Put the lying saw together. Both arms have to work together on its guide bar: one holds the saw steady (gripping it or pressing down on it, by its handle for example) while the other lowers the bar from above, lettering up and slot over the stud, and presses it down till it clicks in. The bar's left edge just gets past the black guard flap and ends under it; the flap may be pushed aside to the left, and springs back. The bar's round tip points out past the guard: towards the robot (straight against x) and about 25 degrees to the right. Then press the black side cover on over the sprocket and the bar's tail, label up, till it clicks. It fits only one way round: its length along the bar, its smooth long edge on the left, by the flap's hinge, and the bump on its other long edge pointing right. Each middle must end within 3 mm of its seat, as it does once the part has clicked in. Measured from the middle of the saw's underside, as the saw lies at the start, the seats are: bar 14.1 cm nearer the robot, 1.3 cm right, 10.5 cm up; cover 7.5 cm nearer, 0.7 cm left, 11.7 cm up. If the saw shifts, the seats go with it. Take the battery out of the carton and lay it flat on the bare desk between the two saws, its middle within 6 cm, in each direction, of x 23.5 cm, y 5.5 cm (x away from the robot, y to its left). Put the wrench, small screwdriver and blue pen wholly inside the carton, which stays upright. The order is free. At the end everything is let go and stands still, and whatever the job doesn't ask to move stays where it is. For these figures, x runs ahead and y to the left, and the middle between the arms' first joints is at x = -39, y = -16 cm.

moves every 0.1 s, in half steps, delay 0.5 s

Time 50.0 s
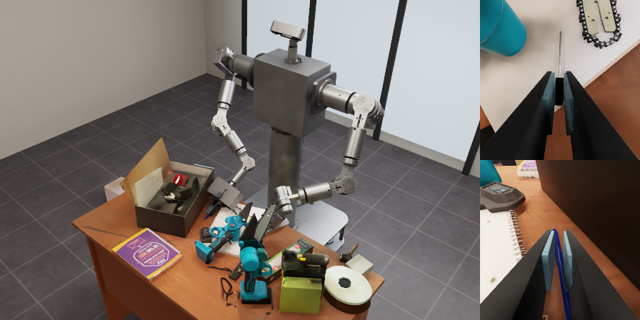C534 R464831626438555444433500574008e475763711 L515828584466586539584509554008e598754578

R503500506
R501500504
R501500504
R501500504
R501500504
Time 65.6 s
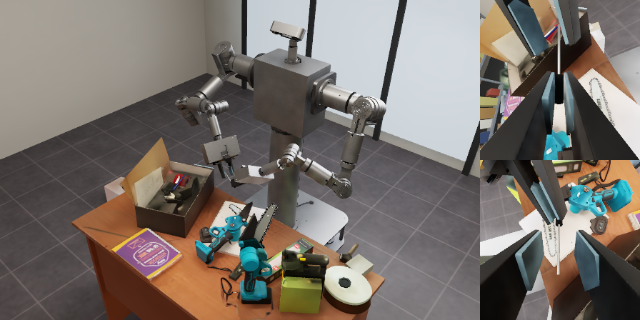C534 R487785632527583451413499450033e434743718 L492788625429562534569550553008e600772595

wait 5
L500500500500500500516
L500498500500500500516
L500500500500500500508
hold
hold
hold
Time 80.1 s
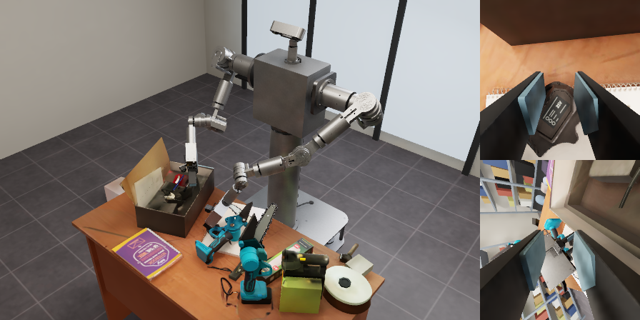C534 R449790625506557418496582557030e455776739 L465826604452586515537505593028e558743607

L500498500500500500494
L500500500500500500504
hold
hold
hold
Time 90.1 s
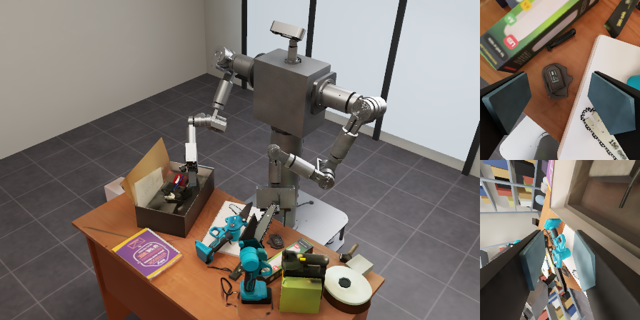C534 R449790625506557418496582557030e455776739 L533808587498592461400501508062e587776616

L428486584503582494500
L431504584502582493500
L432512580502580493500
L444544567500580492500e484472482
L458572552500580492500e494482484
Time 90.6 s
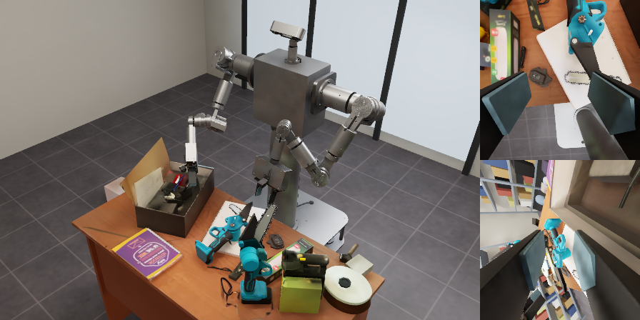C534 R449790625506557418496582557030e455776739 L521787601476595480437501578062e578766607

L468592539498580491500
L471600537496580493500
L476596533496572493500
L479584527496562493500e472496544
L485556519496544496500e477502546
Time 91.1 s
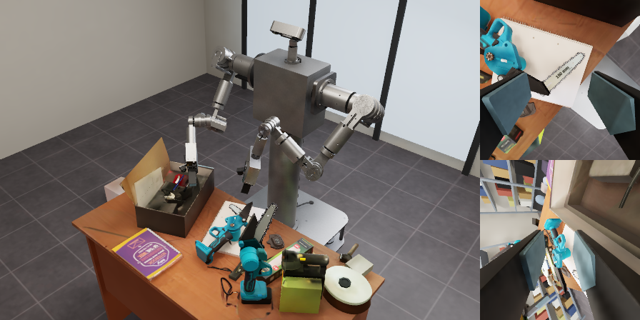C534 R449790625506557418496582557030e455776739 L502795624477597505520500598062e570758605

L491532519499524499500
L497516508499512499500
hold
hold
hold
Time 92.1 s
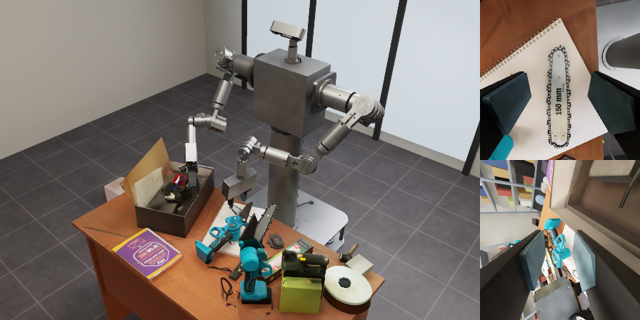C534 R449790625506557418496582557030e455776739 L495820633490599514578500563062e565756612

L501528501
L501514501501500499460
L501502501501500499460
L500500500500500500465
L500500500500500500472
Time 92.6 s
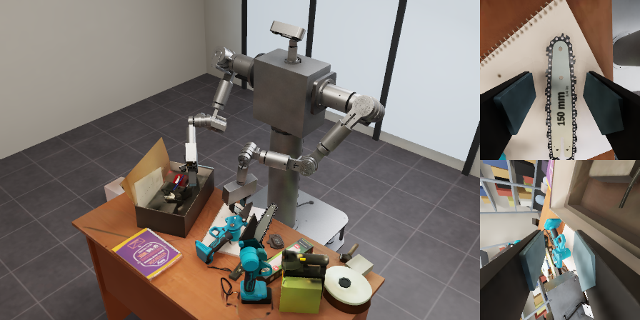C534 R449790625506557418496582557030e455776739 L496828632489599513579500561051e566758614

L500500500500500500472
L500500500500500500472
hold
hold
hold
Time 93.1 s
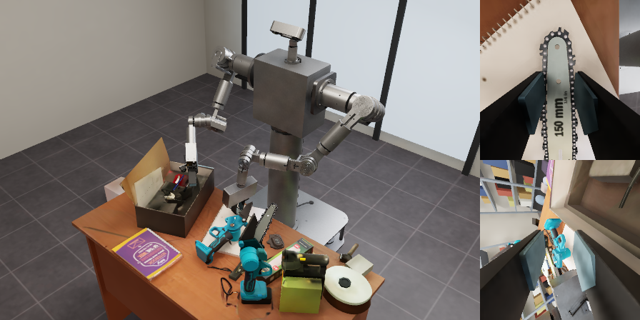C534 R449790625506557418496582557030e455776739 L496830632490599514579499561030e566760615

hold
L500500500500500500514
L500500500500500500505
hold
L500500500500500500495
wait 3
L501504499
L499504499
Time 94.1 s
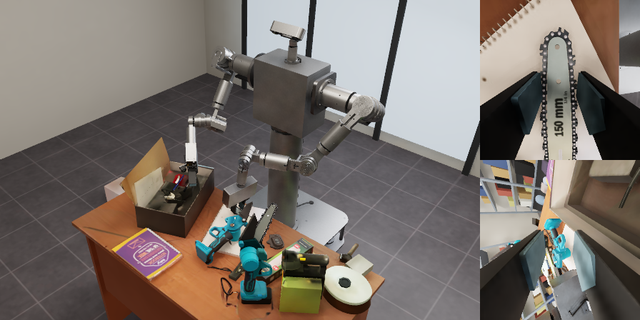C534 R449790625506557418496582557030e455776739 L496830632490599514579499561036e566759615

L500502500500500500465
L500502500500500500466
L500502500500500500471
L500500500500500500471
L501500499500500500471
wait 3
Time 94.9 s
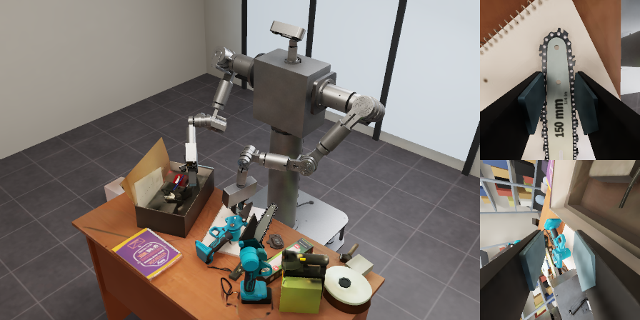C534 R449790625506557418496582557030e455776739 L495831632490598514579500561030e566759615

hold
L501486504500502500490
L501472507
L501468516503524500490
L502470523506546500490
R506496489500500500470 L500470524507558502490
R511492479499500499470 L502470526508566503490e470460497
R526484457497500500485 L502468526508568503490e462436485
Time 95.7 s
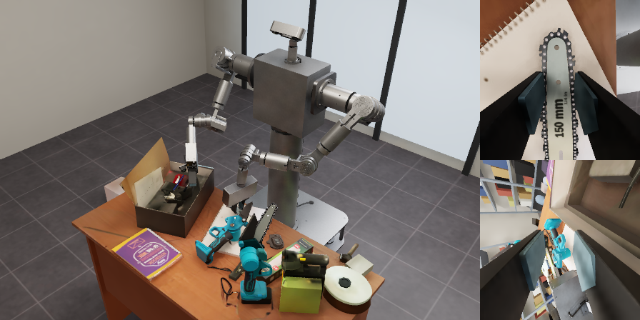C534 R449790625506557418496582557030e455776739 L496828633490598514580499561030e565758615

R538480438 L502468526508568500490
R552484420 L502446514504550499490
R558494407 L501422507501532499490
R554526419497500500500e519472450 L497414494501522499490
R544554433e516480467 L500412479499512499490
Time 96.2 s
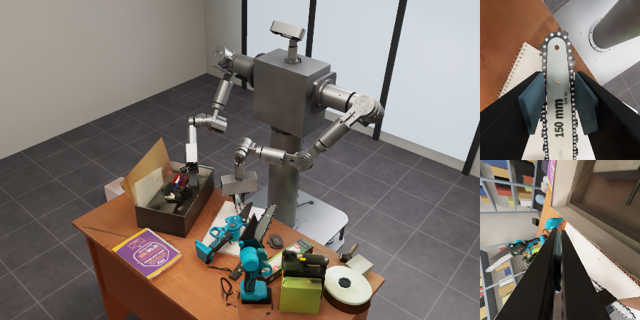C534 R451789622506557418496582557000e456775736 L497821640499597525599498514030e561751613

R532586452500498500500 L509442441499508499490
R523602460 L516476407500508500490
R523590463500500500500 L517494406500506500490
R523576466 L517502417500508500490e518516481
R518548473 L512514451501508499490e508526503
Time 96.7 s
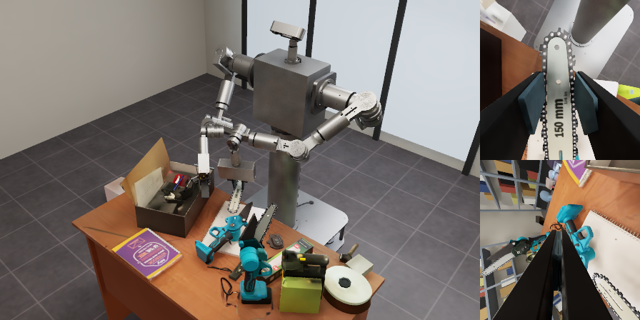C534 R464790600505555417497583555000e463768721 L499803642508596528597498477030e554734608

R515526481e504470472 L506524483504506499490
R508506488 L503514494
hold
hold
hold
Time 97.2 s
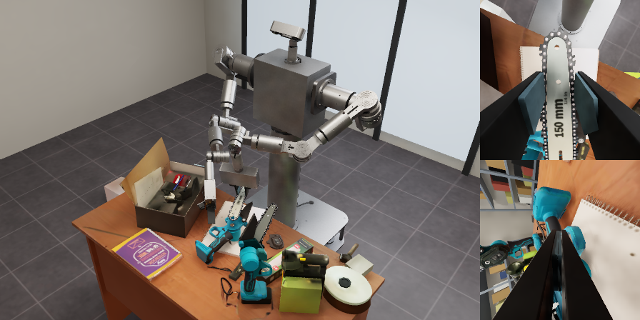C534 R471813589506555417497584555000e472764713 L503798621511596526595497469030e557730600

hold
R499500499
R497504497
R496506496
R494508497
R496508498
R500506500
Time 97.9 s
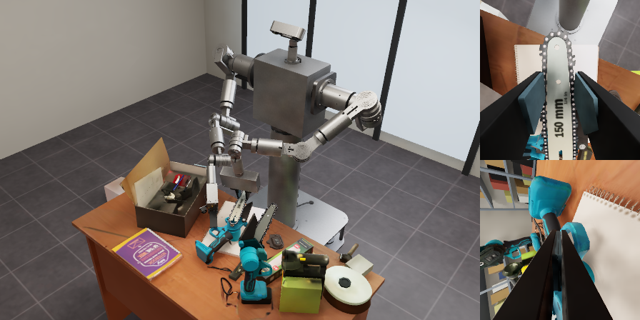C534 R472815587506555417497584555000e472760709 L503801619512595527594498467030e557732601

R500504500
R500506500
R499504499
hold
R499502501
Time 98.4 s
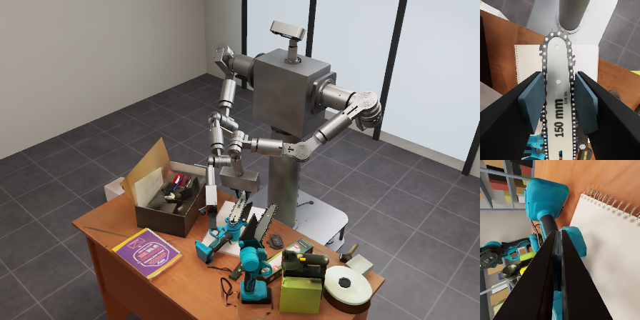C534 R471816586506555417496584555000e472758707 L503801619512595527594498467030e557732601

hold
R500504500
hold
hold
hold
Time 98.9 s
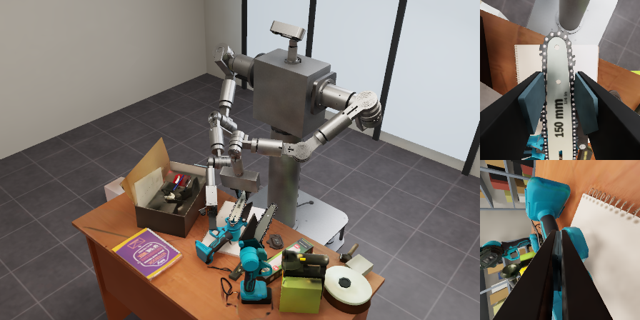C534 R472816586506554416496584554000e472757707 L503801619512595527594498467030e557732601

hold
L497506503
R499500501 L494512503499498499490
L499514501
L500514503
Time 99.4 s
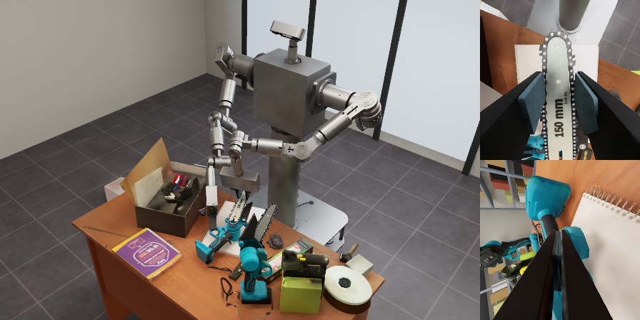C534 R472816586506554416496584554000e473756706 L503801619512595527594498467030e557732601

L501514501e498516513
L501512501e501516513
L500512506
L500510503
R500502500 L501506501
hold
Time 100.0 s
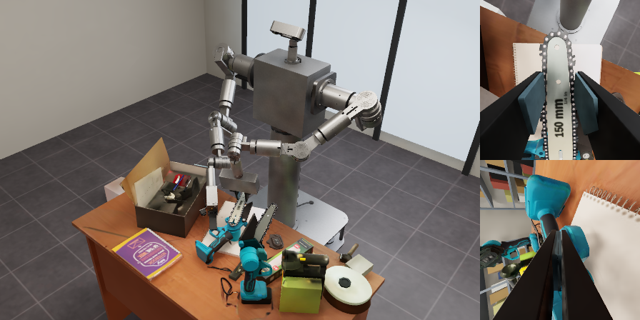C534 R472816586506554416496584554000e473757706 L503804620513596527594497467030e556733603

hold
hold
hold
L500500500500502500515
L500500500500502500515
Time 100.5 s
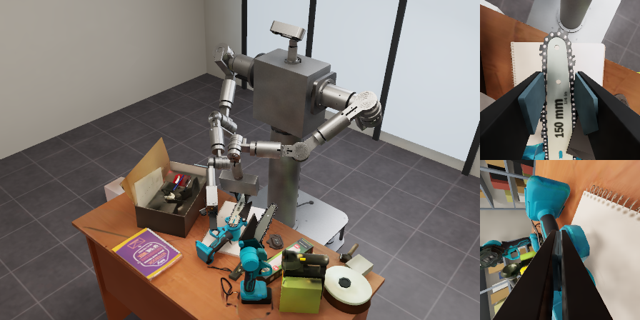C534 R472816586506554416496584554000e473757706 L502806621512595527595497468030e556735605

L500500500500500500511
hold
hold
hold
L500486497
L499470496
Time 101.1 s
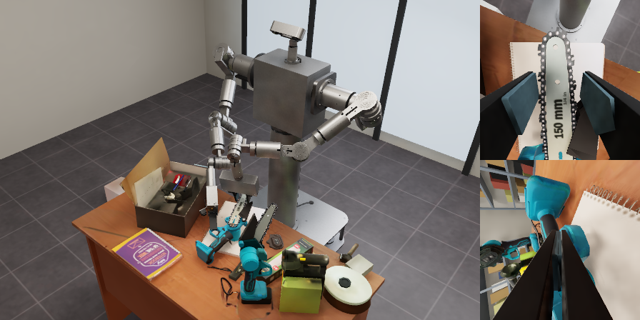C534 R472817586506554416496584554000e473757706 L503806620512595527594497467044e556735604

L514458479494494503516
L530452462487490504516
R495490507 L563472432477482507505
R491480514 L586490414468474510500
R483460532 L595508411466472507500e588578458
R484440544 L589518417466472507500e579578483
R493422561500496503500e414516559 L573552434467472505500
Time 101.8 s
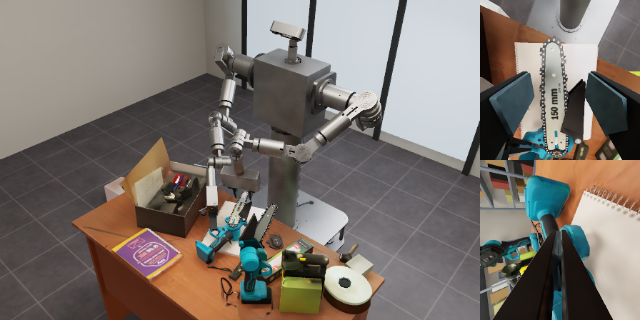C534 R472817586506554416496584554000e472757707 L505799618511596524595497470058e560736600

R495416572504492507500e409500555 L562582444466472501500
R501428588514474522500 L550592457469476498500e552574534
R506444599524460535500 L540594469475478499500e543574550
R512440600525450542500 L528570486483484499500
R510446604526448544500 L519540491490492498500
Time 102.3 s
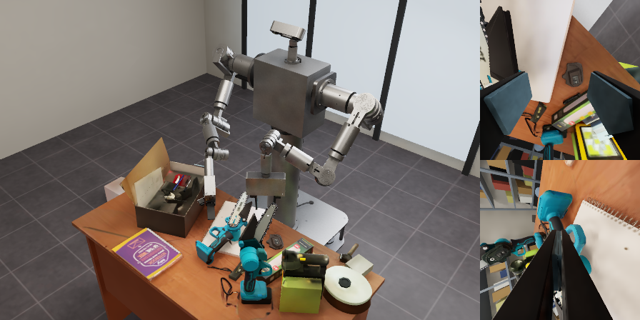C534 R470806594506555417496583555000e459762717 L526799595501600495600498496060e581753588

R501444599520448546500e458446498 L509518495494496500500
R492444599516448550500e472462501 L503506500e501526537
R477446597505450550500 Le498528542
R463446596497448551500 L497502506
R451446595496448552500e462486545
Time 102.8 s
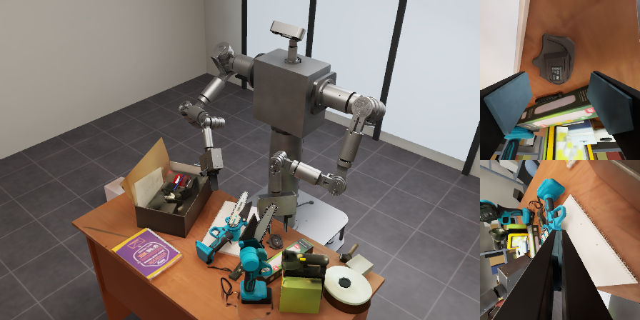C534 R473789620514573433455565561000e435752724 L537820586505596471599499516060e592768594

R450448591493448552500e472502550 Le497514524
R468482566494464535500 Le497520535
R478512541496478522500 L501502504
R489524524499488511500e554602515
R507530507e539564510
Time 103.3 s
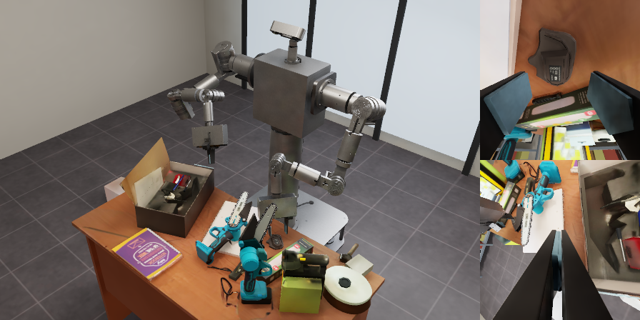C534 R465773651503583445405519524000e424741730 L538822586506595470599500517060e593772600

R504516502 Le497512524
R501504501 Le498510521
hold
hold
hold
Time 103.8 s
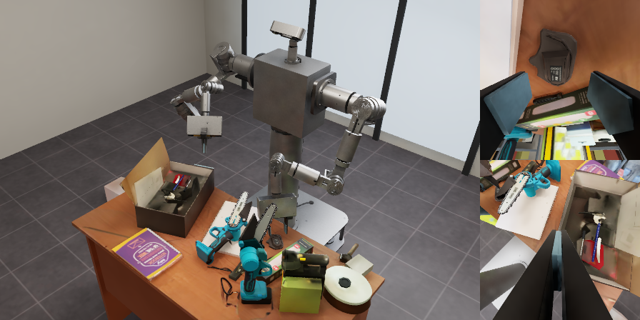C534 R460774661498582443400500504000e426751738 L538822585505595469599500517060e593773602

L499510499500504500494
L497520497500506500494
L497532497501506499500
L497538497501506499500
L500532497e507514523
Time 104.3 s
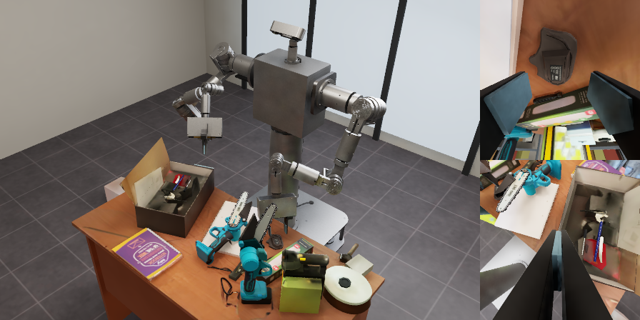C534 R460775662498582443400501504000e427754739 L538822585505595469599500517060e593774604

L501524499e504516529
L500512503500500500494
L501502501500500500494
L500500500500500500487
L500500500500500500487
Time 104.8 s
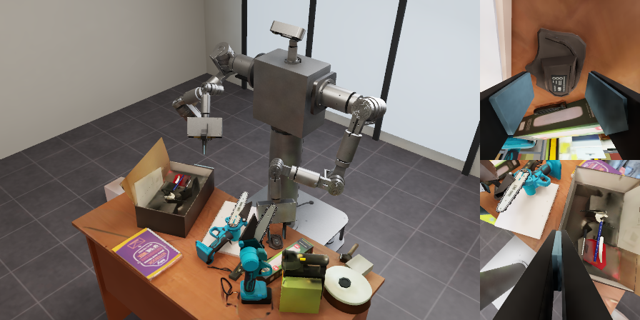C534 R460775662498582443400501504000e427754739 L537829584504595470599500512055e594775605

L500500500500500500487
L500500500500500500487
L501500499499502499487
L500500500500502500487
L500502500500500500487
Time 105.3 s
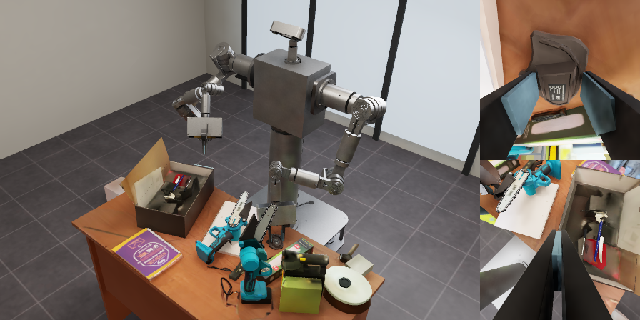C534 R460775662498582443400501504000e427754739 L537831585504595470599500512043e595777608

L500502500500498500487
L501500501500500500494
L501500501500500500494
L501502501500500500494
L501502501500500500504
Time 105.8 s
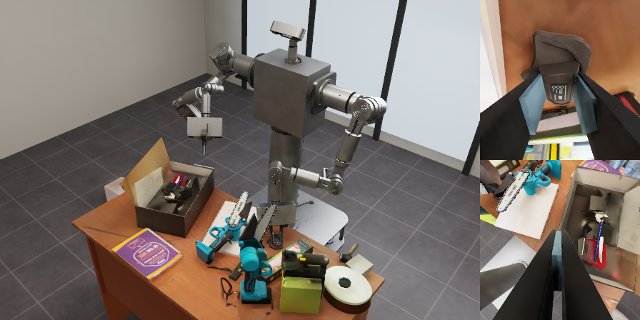C534 R460775662498582443400501504000e427754739 L537830584504595469599500511028e595777608

hold
hold
hold
L496488501501502499500
L491474502501504499500
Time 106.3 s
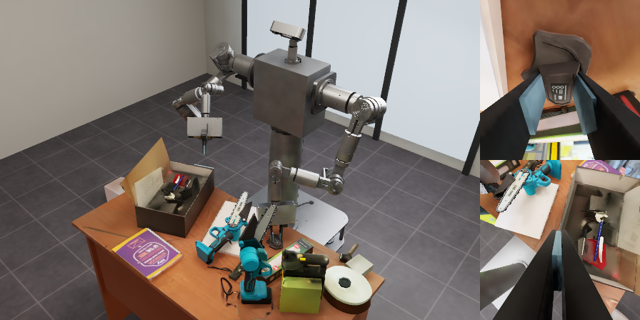C534 R460775662498582443400501504000e427754739 L536830584503595469599500511029e594777608

L480442502503510500500
L472416501506516500500
L462396502506518500500
L457384504506520497500
L437402505507522499500
L423424508506522500500
L400456512504522499500
L382484515506520497500e425408495
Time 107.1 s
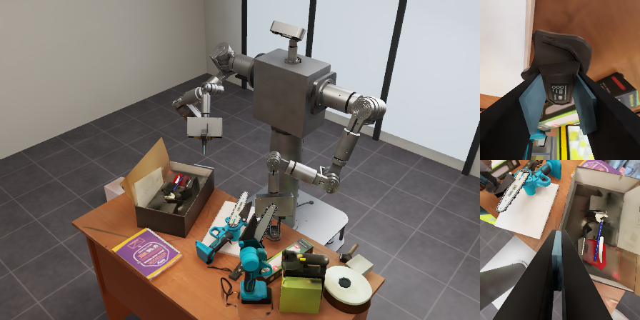C534 R460775662498582443400501504000e427754739 L533817585503596472600498502029e588772605

L392496514506518497500e431404501
L406502507503516497500
L435502505500510497500
L460498507501506499500
L479498503
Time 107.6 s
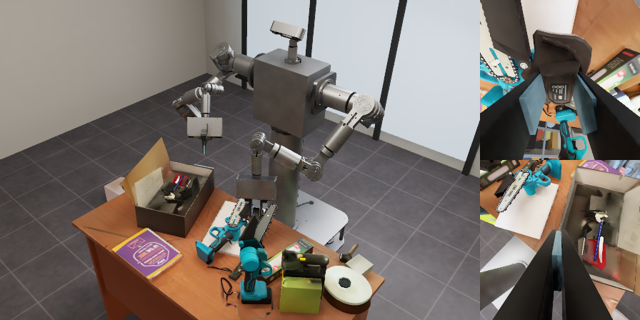C534 R460775662498582443400501504000e427754739 L508798589500598480598496479029e568752603

L499498499
hold
hold
hold
hold
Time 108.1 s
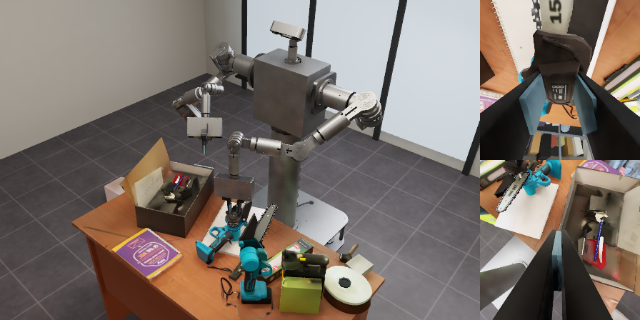C534 R460775662498582443400501504000e427754739 L493799591499598482595495470029e556736606

L496506498
L493512498
L497514500
L500514500
L501514501
L501514501
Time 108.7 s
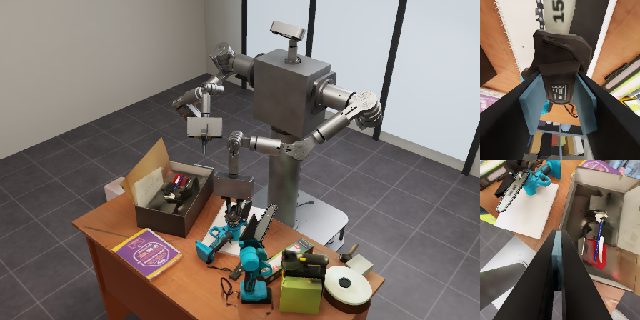C534 R460775662498582443400501504000e427754739 L493799591499598482595495470029e556735606

L501512501
L501512501
L501506501
hold
hold
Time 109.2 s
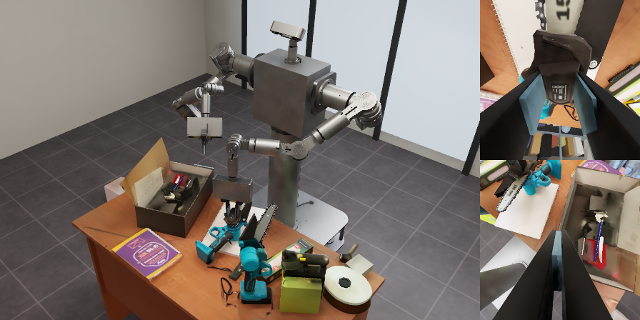C534 R460775662498582443400501504000e427754739 L492802591499598482595496470029e555735607

hold
L501502499500500500524
L501502499500500500524
L500502500500500500512
hold
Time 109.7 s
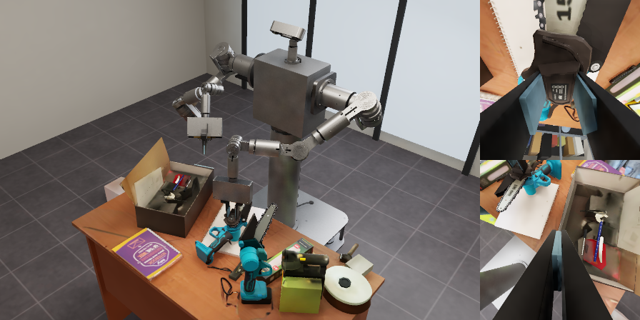C534 R460775662498582443400501504000e427754739 L492803591499598482595496470029e555736607

hold
hold
L499484499
L499468496
L514444504
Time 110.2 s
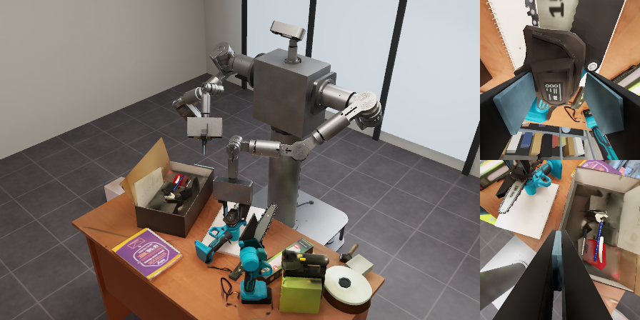C534 R460775662498582443400501504000e427754739 L492804591499598482595495470052e555736607

L531426513500500503500
L554428524503500506500
L569434535504502507500
L547456528504502507500
L530474516e515506481
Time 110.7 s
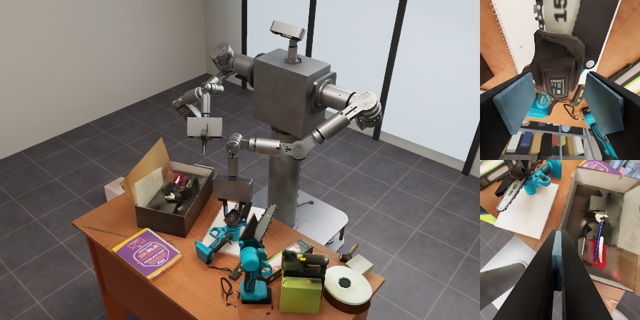C534 R460775662498582443400501504000e427754739 L493799591499598482595495470052e556735606

L514488506e508498485
L501496499
hold
hold
hold
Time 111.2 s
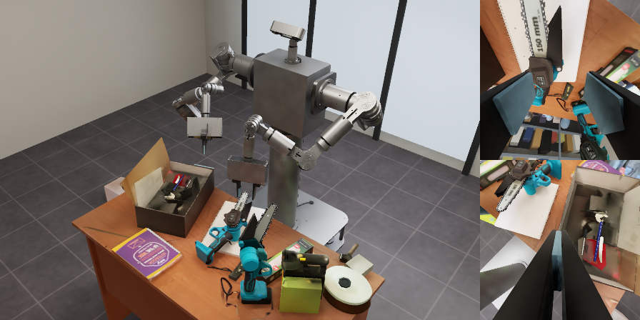C534 R460775662498582443400501504000e427754739 L506783598496599484595499469052e563742599

hold
hold
hold
hold
hold
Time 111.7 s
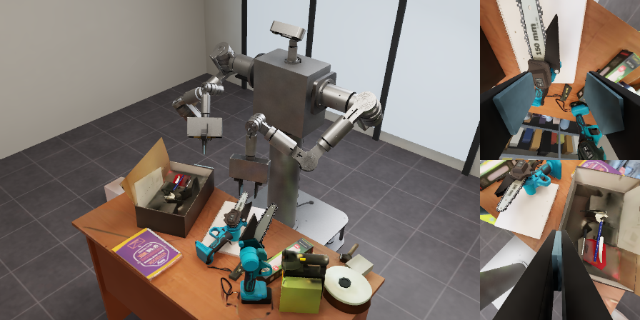C534 R460775662498582443400501504000e427754739 L507782598496599484595499469052e563741598

hold
hold
hold
hold
hold
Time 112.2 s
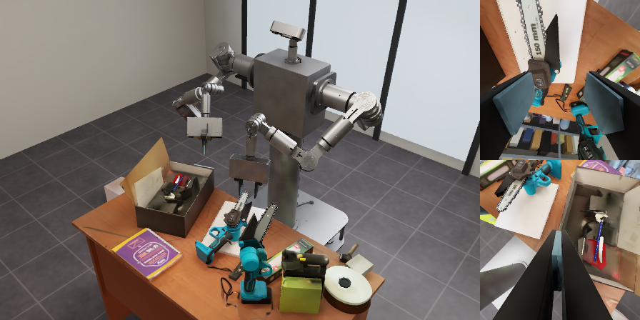C534 R460775662498582443400501504000e427754739 L507782598496599484595499469052e563741598

done
